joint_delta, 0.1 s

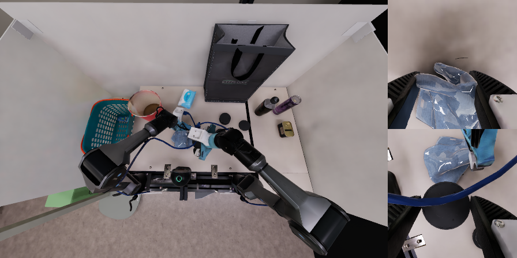R joints 39 78 -58 14 55 -36, 205 -51 132, 12 37 -92, 94 -34 -1, 73. L joints -36 105 -71 -3 49 -22, 307 53 28, 12 -15 -98, -23 -97 12, 70. Camera 110 -25 690, 28 0 -96, 1 -100 0

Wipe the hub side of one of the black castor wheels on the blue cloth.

R500500500500500500482 L487476530493496529480
